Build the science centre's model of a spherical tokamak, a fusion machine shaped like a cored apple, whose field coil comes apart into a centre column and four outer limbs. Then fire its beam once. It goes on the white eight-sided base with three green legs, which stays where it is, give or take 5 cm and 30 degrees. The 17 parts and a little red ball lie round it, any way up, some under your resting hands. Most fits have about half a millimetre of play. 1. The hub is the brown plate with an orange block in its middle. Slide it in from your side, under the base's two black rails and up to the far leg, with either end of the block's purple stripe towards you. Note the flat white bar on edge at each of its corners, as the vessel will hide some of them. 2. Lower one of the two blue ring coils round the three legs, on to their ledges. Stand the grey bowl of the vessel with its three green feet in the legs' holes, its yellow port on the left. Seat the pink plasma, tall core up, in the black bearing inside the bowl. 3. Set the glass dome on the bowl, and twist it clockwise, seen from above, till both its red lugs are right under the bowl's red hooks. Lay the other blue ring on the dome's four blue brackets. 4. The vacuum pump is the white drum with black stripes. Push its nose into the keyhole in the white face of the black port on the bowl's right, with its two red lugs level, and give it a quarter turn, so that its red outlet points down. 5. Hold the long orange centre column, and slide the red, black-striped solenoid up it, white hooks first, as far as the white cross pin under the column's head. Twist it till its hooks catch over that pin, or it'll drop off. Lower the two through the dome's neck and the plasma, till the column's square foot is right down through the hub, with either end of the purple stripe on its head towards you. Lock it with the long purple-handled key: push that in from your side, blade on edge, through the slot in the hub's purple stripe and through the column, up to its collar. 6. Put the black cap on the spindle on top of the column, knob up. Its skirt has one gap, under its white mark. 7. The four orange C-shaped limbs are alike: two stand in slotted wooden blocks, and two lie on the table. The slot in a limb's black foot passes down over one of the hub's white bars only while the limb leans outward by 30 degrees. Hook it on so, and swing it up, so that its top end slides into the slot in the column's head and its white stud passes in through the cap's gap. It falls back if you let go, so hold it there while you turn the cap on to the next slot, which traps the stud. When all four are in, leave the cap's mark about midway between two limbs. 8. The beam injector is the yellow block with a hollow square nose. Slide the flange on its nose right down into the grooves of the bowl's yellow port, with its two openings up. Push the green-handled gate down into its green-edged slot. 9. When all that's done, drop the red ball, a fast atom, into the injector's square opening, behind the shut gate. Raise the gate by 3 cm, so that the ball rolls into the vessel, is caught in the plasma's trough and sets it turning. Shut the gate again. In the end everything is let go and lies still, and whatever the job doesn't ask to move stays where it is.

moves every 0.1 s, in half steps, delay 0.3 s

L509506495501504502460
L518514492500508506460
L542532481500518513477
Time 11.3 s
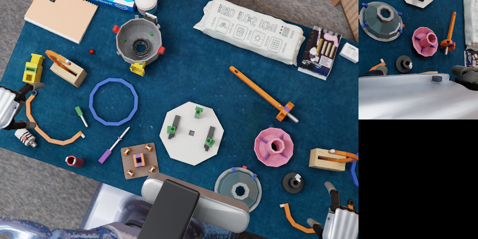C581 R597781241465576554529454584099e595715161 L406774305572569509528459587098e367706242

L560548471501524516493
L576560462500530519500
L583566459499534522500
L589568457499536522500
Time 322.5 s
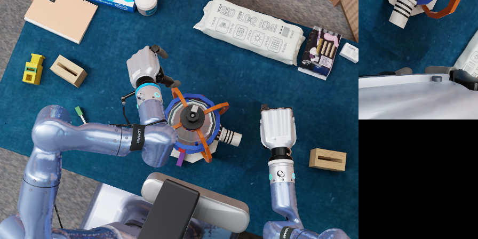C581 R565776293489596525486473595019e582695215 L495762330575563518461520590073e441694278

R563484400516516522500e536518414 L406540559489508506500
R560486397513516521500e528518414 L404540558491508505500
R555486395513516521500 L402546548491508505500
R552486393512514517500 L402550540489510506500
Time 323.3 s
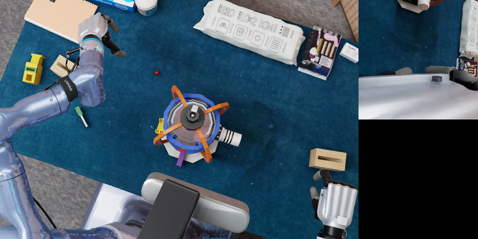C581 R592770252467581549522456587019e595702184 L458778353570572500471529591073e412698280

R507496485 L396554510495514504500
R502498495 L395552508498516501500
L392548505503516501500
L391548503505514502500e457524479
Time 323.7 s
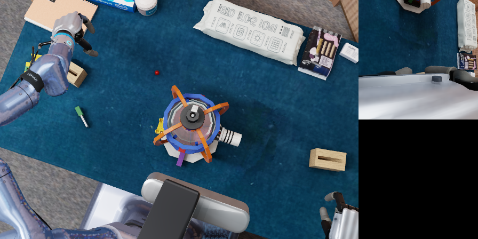C581 R597769241465576554529454584019e596704177 L438790357566574488480533592073e399702277

L394546498510516503500
L390544493512518504500
L387538485516518503500
L389530483520518504500
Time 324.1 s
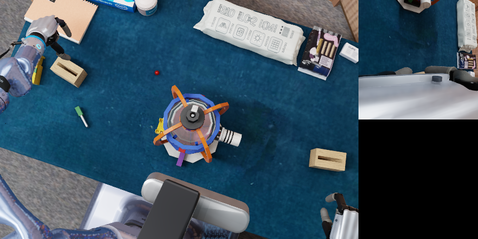C581 R597769241465576555529453584019e596704177 L416800357562576481492530595073e389708272

L395528477528516503500
L401526470535518503500
L425532466537512498500
L440536466538508500500
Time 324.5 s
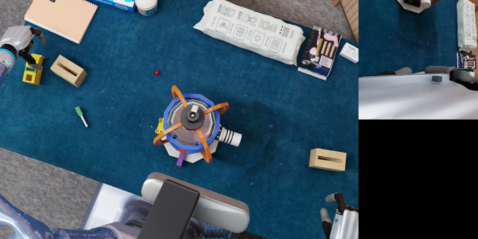C581 R597769241465576555529453584019e596704177 L393809353554582481506519598073e377721262

L466526476527504497500
Re499496490 L472510486518500498500
Re499496490 L485496501511500501500
L492496501
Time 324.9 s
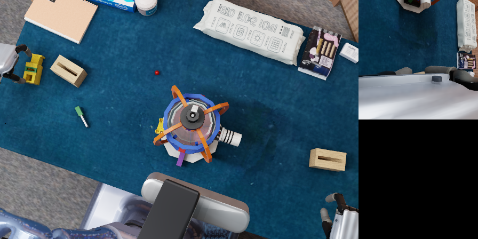C581 R597769241465576555529453584019e596704177 L380819345550586495517496599073e371740247

L496492506
L498494505
L497494503
L495494504
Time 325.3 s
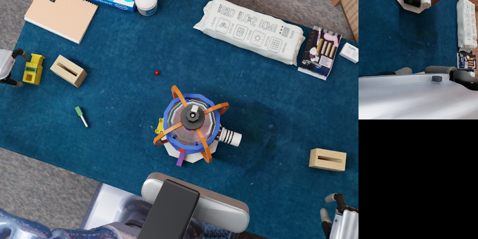C581 R597769241464576555529453584019e596704176 L378820343550586499517491598073e372745245

L497496503
L499496503
hold
hold
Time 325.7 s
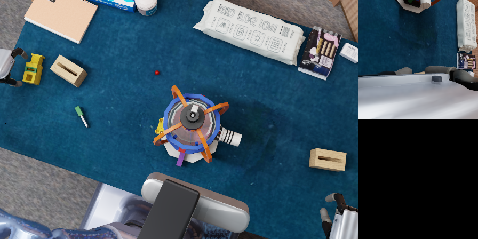C581 R597769241465576555529453584019e596704176 L377820344550586500517490598073e372745245

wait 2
L506512500500500500506
L512522498500500500506
L515524499499500498505
L511518501
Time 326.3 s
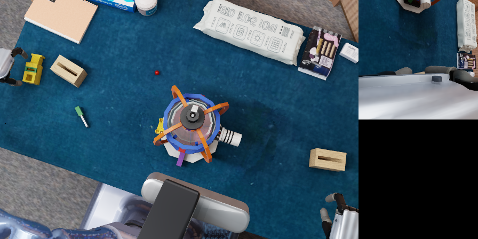C581 R597769241465576555529453584019e596704175 L377820344550587500517490598074e372745245

L508512499
L508510499
L507510502
L509512501
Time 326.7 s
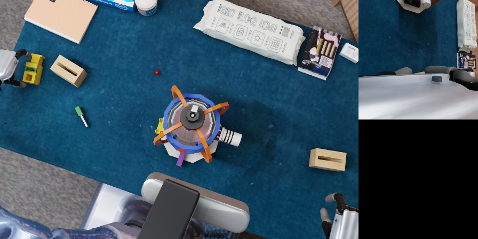C581 R597769241465576555529453584019e596704175 L379823344551586500516490598076e374748245

L508512499
L508510499
L504506501
L503502501
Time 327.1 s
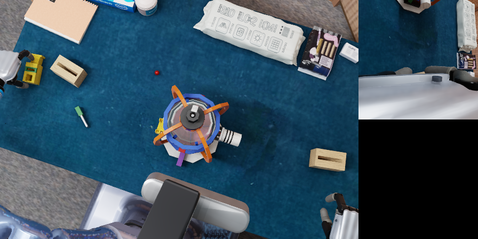C581 R597769241465576555529453584019e596704175 L381826344551586500516490598076e375750246

hold
L504502501
L504502501
hold
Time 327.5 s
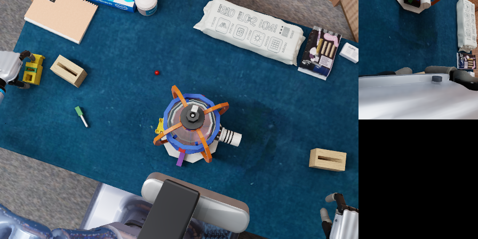C581 R597769241465576555529453584019e596704175 L381826344551586500516490598076e375750246

hold
hold
L502500499500500500460
L502500499500500500460
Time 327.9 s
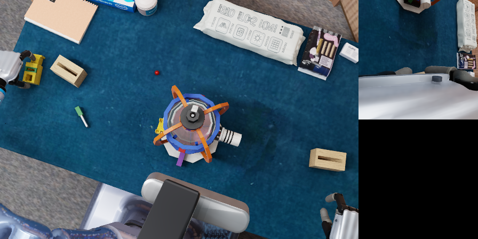C581 R597769241465576555529453584019e596704175 L381827344551586500516490598076e376751246

L500500500500500500460
L500500500500500500460
L500500500500500500460
L500492500
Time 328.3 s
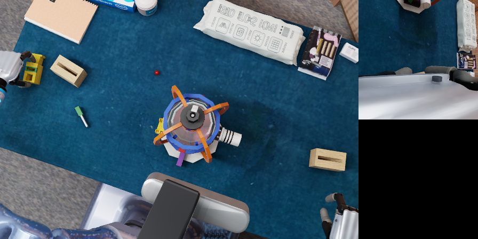C581 R597769241465576555529453584019e596704175 L382827344551586500517490598063e375751246

L500486500
L495464491497498503490
L494448483492498507490
L492450458478498516490
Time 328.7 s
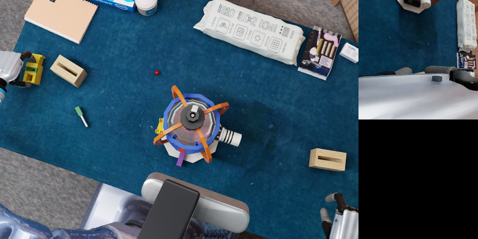C581 R597769241465576555529453584019e596704175 L382826344551586500517490598063e374749245

L491462436466498524490
L482472453466504531490
L479480482471512533490
L500472532489524525490
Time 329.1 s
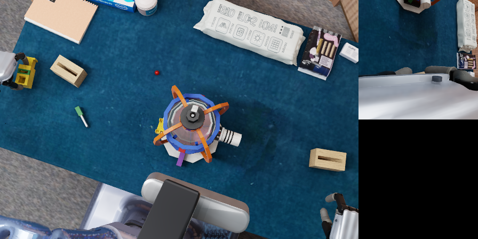C581 R597769241465576555529453584019e596704175 L378818338542590491515503599063e368737241

L522460571505532513490
L549448581510536505490
L560446570512536504490
L577450552509538501490
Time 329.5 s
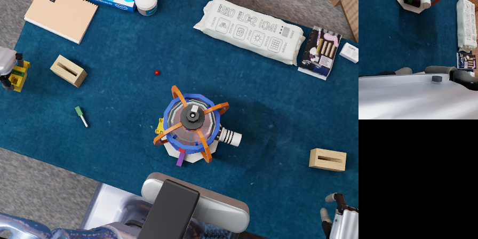C581 R597769241465576555529453584019e596704175 L378811339524594476523519595063e369719250

L589452539506538500490
L597454524506540498490
L600456515505540496490
L601462499501540497490
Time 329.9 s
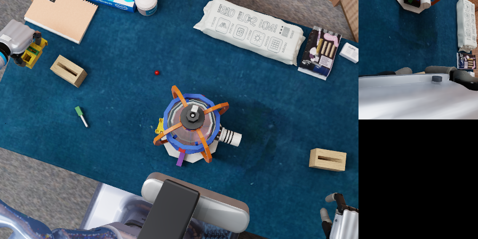C581 R597769241465576555529453584019e596704175 L393800353517596477547512587063e377715262

L606466487499542496490
L605468475497542497490
L602470465497542497490
L600472453494542496490
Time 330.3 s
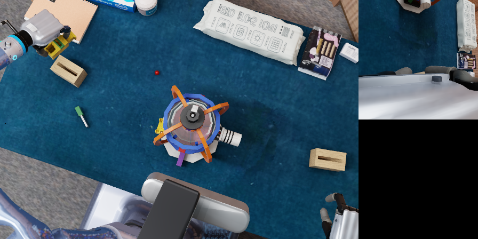C581 R597769241465576555529453584019e596704175 L415791355513596475571508570063e384712269

L596476448492542496490
L591478437492542496490
L586476431492542494490
L580478420488544496490e541488520
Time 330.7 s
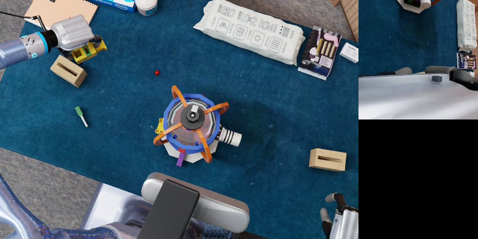C581 R597769241465576555529453584019e596704175 L436784347508595469589507545063e390711274

L574480414489544498490e542488519
L564482409489542498490
L560482404488542496490
L561482399486544496490
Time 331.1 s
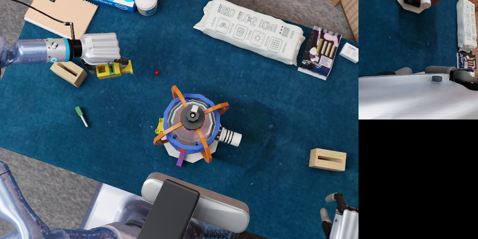C581 R597769241465576555529453584019e596704175 L455779332501592461599505515063e398709278

L561482399486544496490
L549506420490534497490
L534530440493526498490
L516546467494514500490e529526511
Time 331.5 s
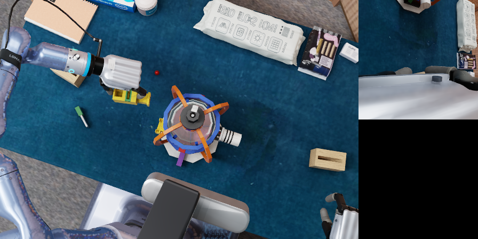C581 R597769241465576555529453584019e596704175 L468775312491589455599502484063e405708281

L504550492e520528510
L491544503
L494526500
L496510501
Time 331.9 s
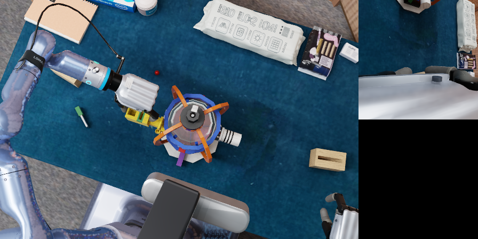C581 R597769241465576555529453584019e596704175 L475781302486587452595499469063e411712283

L496506501
L496504501
L496504499
L496502499
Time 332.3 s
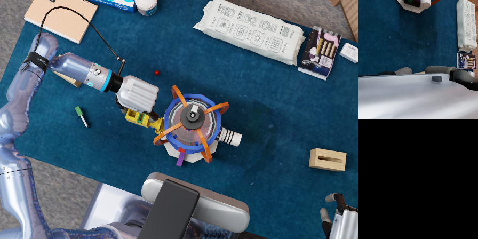C581 R597769241465576555529453584019e596704175 L475785302485587452595499469063e412715284

L496502499
hold
hold
hold
hold
